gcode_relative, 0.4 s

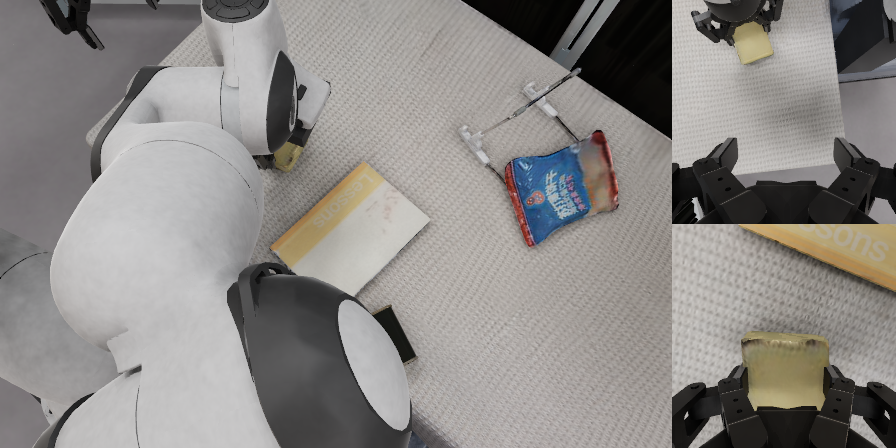R 366 305 43, 3 -2 -100, -96 -27 -3, 58. L 312 503 227, -2 -26 -96, -100 10 0, 85. Camera 107 -23 828, 26 21 -94, 63 -78 0

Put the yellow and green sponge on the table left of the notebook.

T1 G91 G1 X-0.2 Y0.0 Z-1.7 A0.1 B0.0 C0.1 S85.0
T2 G91 G1 X0.0 Y0.0 Z0.0 A0.0 B0.0 C0.0 S85.0
